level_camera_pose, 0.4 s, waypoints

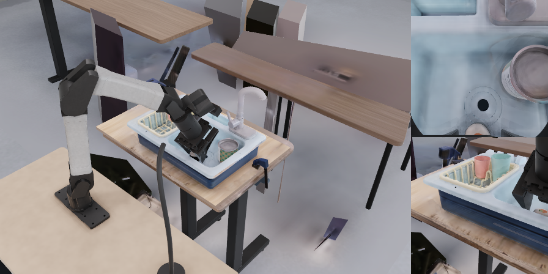R -30 829 1002, 35 86 38, 73 1 -69, 58. Camera 881, 0 60 80, 100 0 0
R493707501535586538573501431058

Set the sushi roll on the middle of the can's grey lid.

R493707501535586537572500431008
